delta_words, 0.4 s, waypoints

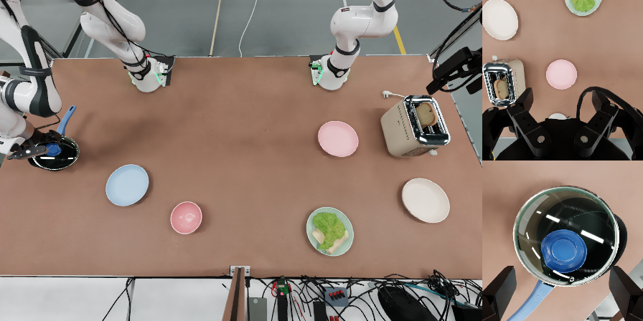R -844 766 341, -36 93 8, -83 -28 -48, 88. L 472 384 304, 0 100 -4, -100 -1 -2, 87. Camera 940, -1 94 33, 100 1 0

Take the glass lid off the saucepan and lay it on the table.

R left 22 down 46 away 6 tipleft 3
